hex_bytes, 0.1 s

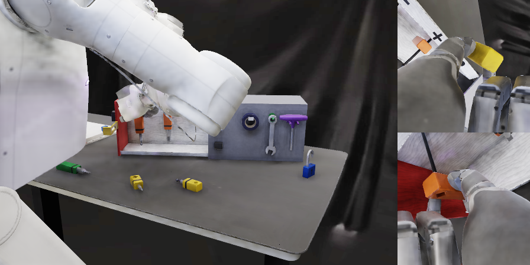R -176 269 1060, -1 37 93, 100 -1 1, 21, tips -42 -85 195, -39 -113 194, -23 -77 97, -3 -80 91, 15 -86 82. L -80 129 1143, 0 68 73, 100 -7 6, 22, tips -41 83 196, -41 114 196, -20 77 100, 0 78 93, 19 82 85. Camera 397, 0 29 96, 100 0 0

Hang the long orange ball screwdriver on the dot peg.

7EA7F87C5800800800FFF800800800800800800800800800800800800800800800800800800800800800FFF800800800800800800800800800800800800800800800
